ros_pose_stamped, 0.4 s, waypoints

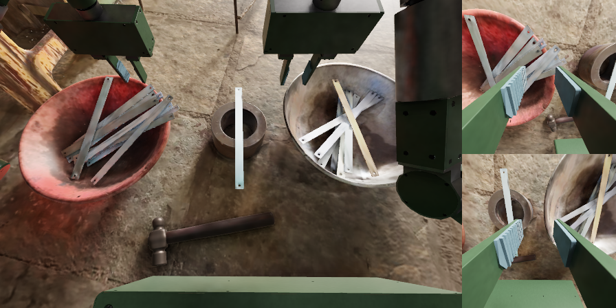R 553 -57 262, 10 0 -100, 1 -100 0, 40. L 596 303 224, 10 -1 -100, -7 -100 1, 36. Camera 226 71 579, 43 1 -90, 1 -100 0
right_pose: {position: {x: 0.5527, y: -0.0567, z: 0.2624}, orientation: {x: -0.999, y: -0.003, z: -0.050, w: 0.001}}
right_gripper: {position: 0.0401}
left_pose: {position: {x: 0.5965, y: 0.3032, z: 0.2235}, orientation: {x: 0.998, y: -0.034, z: 0.049, w: 0.004}}
left_gripper: {position: 0.0364}

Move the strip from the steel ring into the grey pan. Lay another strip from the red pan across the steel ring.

right_pose: {position: {x: 0.5457, y: 0.0276, z: 0.1558}, orientation: {x: -0.999, y: 0.001, z: -0.054, w: 0.000}}
right_gripper: {position: 0.0395}
left_pose: {position: {x: 0.6066, y: 0.4424, z: 0.1409}, orientation: {x: 0.993, y: -0.068, z: 0.094, w: 0.010}}
left_gripper: {position: 0.0363}
